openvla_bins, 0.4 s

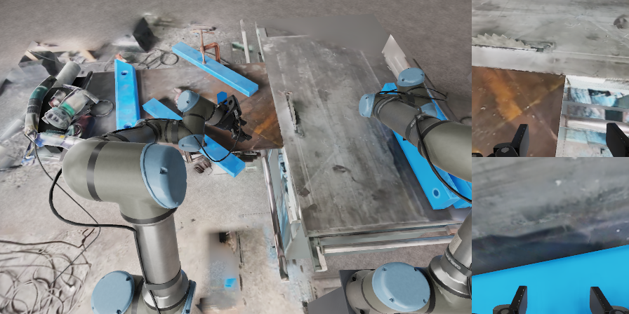R 704 -103 1128, 38 52 76, 15 -85 51, 62. L 46 -106 1098, 69 25 68, 24 81 -54, 75. Camera 995, -1 -56 -83

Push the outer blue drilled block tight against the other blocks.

129 136 140 121 117 97 178 128 128 128 128 128 128 218
